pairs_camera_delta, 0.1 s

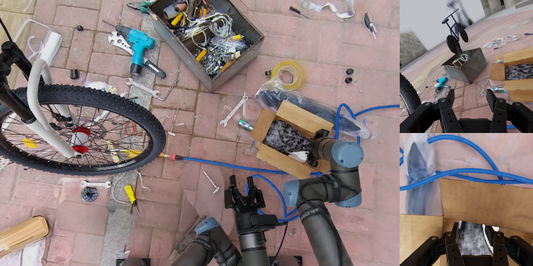R 432 54 1094, 6 0 100, -33 94 2, 54. L 135 147 919, -9 -90 42, 88 13 46, 65. Camera 1199, 0 -13 -99

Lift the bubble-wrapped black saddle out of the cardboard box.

R: position x=+1 y=+1 z=+2 rotation rx=-0.1 ry=+0.0 rz=+0.0 grip=-4
